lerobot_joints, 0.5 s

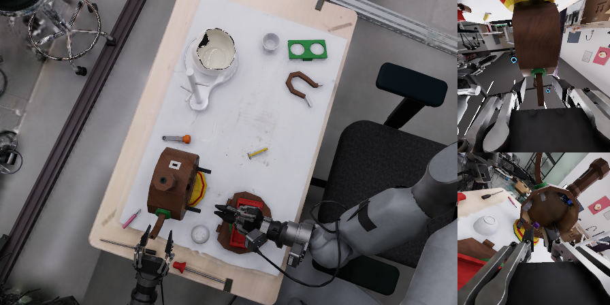R joints 10 11 -109 127 18 0 56, 397 -195 121, 92 31 -25, 39 -63 67, 21. L joints 48 -62 11 -83 140 25 -38, 482 -62 155, 38 -88 28, 92 40 1, 52. Camera 399 -233 1037, 8 -11 -99, -78 -62 1
{"right_j1.pos": 9.6, "right_j2.pos": 11.2, "right_j3.pos": -108.7, "right_j4.pos": 127.5, "right_j5.pos": 18.2, "right_j6.pos": -0.1, "right_j7.pos": 56.0, "right_grip.pos": 21, "left_j1.pos": 48.0, "left_j2.pos": -61.5, "left_j3.pos": 10.6, "left_j4.pos": -82.7, "left_j5.pos": 140.2, "left_j6.pos": 25.4, "left_j7.pos": -38.4, "left_grip.pos": 52}

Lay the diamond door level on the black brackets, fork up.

{"right_j1.pos": 12.2, "right_j2.pos": 2.9, "right_j3.pos": -108.6, "right_j4.pos": 132.1, "right_j5.pos": 25.9, "right_j6.pos": 0.6, "right_j7.pos": 45.9, "right_grip.pos": 22, "left_j1.pos": 48.8, "left_j2.pos": -62.4, "left_j3.pos": 8.9, "left_j4.pos": -82.5, "left_j5.pos": 141.1, "left_j6.pos": 24.7, "left_j7.pos": -39.5, "left_grip.pos": 52}
